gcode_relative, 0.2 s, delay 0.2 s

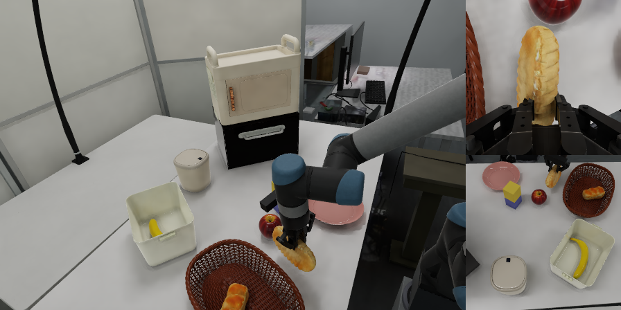R 374 159 99, -5 -15 -99, -33 -93 15, 21. Camera 170 690 758, 51 -68 -53, -83 -55 -10

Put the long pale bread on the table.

G91 G1 X0.3 Y1.3 Z1.5 A0.1 B0.2 C0.1 S0.0
